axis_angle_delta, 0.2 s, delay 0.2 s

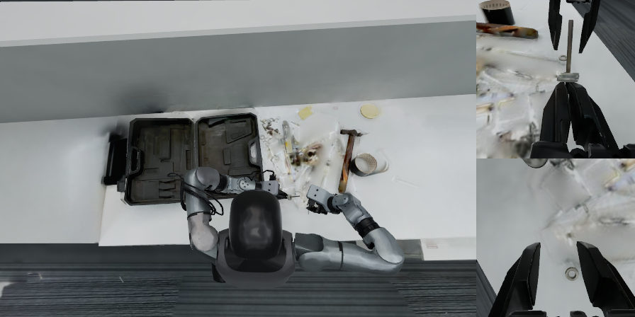R 160 -214 69, 14 45 -88, 89 -45 -9, 34. L 181 -119 81, -14 -93 -33, -99 14 1, 3. Camera -2 44 1022, 33 2 -94, 3 -100 -1

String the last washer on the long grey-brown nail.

right position: -0.9 -4.6 -4.5; rotation: -0.96 0.20 0.20 18.8; gripper: 3.5
left position: 0.0 0.0 0.0; rotation: -0.10 0.72 -0.69 0.1; gripper: 0.0
